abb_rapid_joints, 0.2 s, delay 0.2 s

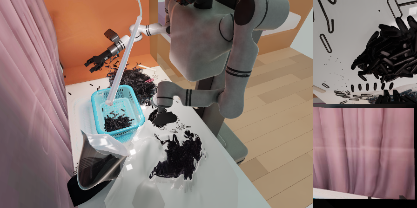R joints -12 118 -70 -72 -76 -46 80, 417 -338 132, 92 23 -30, 24 -97 0, 62. L joints -11 -123 120 83 125 70 -285, 173 -48 21, -12 -64 -76, 98 -18 0, 12. Camera 432 568 707, -29 -63 -72, -91 41 1
T_ROB_R: MoveAbsJ [-12.3,118.1,-70.3,-71.8,-75.7,-45.6,80.2], vmax, fine, tool0;
T_ROB_R: g_MoveTo 62.0;
T_ROB_L: MoveAbsJ [-10.8,-122.6,120.1,83.2,125.3,69.7,-284.8], vmax, fine, tool0;
T_ROB_L: g_MoveTo 12.3;

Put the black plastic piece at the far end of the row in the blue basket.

T_ROB_L: MoveAbsJ [-12.2,-119.6,121.9,81.7,122.3,66.8,-284.3], vmax, fine, tool0;
T_ROB_L: g_MoveTo 11.1;
